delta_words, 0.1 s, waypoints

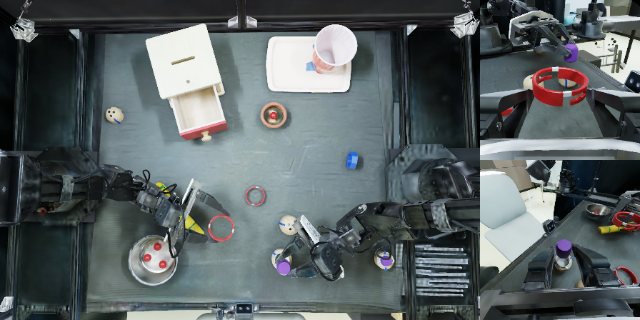R 92 753 -190, -76 33 -56, -60 -2 80, 32. L -56 746 -97, 90 14 -42, -42 0 -91, 56. Camera 849, -1 100 8, 100 1 0

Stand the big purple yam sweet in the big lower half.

R right 4 down 7 tipright 1 close 32 L right 0 tipaway 0 close 40
